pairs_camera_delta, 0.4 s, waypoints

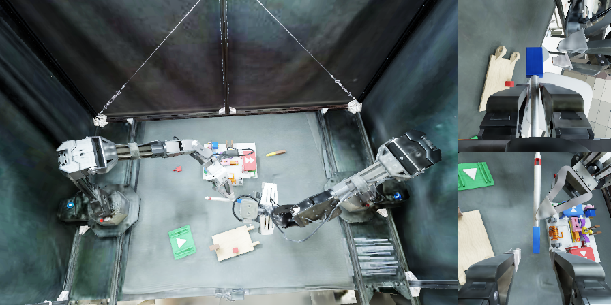R 67 169 865, -54 1 84, 10 -99 8, 36. L 7 155 885, 60 78 16, 33 -6 -94, 9. Camera 1036, -2 -43 -90

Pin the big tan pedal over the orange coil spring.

R: position x=-8 y=-1 z=+7 rotation rx=-1.5 ry=-1.5 rz=+1.0 grip=-1 | L: position x=+0 y=+0 z=+0 rotation rx=+0.0 ry=-0.1 rz=+0.0 grip=-9
